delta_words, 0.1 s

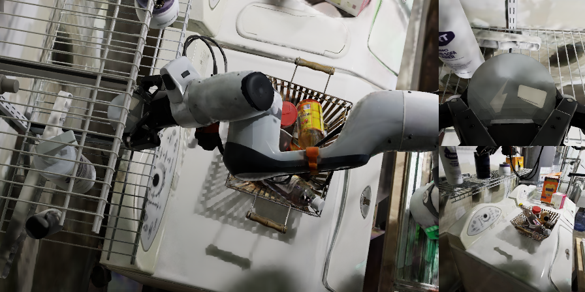R -191 1159 395, -76 64 9, 11 -1 99, 84. Camera 1602, 0 96 28, 100 0 0

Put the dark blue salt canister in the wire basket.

R right 37 near 4 tipaway 0 close 41
